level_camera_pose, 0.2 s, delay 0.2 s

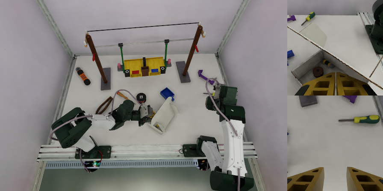R 352 745 385, 12 79 60, 98 -1 -19, 24. L 51 831 339, 95 29 7, 7 1 -100, 0. Camera 950, -1 87 50, 100 1 0
R588686346512579560598499481024 L513708335595529507507501400000

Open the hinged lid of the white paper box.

R588684347512577563598499482024 L517710333593535508509499400000
